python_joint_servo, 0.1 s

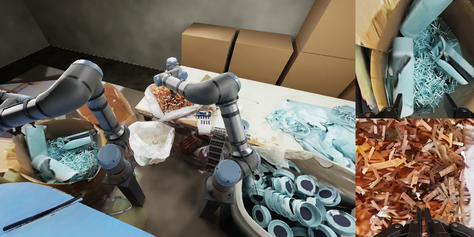R joints -50 -130 -69 -72 90 102, 650 76 95, -1 0 -100, -88 -47 1, 9. L joints 6 -93 -107 -60 86 21, 90 854 202, 5 17 -98, 97 -26 1, 62. Camera -351 -112 952, 66 10 -74, 15 -99 0
right.servo_j([-0.864, -2.264, -1.200, -1.255, 1.573, 1.786])
right.gripper.move(0.009)
left.servo_j([0.113, -1.630, -1.869, -1.052, 1.506, 0.363])
left.gripper.move(0.062)

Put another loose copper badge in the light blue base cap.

right.servo_j([-0.954, -2.068, -1.513, -1.130, 1.569, 1.653])
right.gripper.move(0.000)
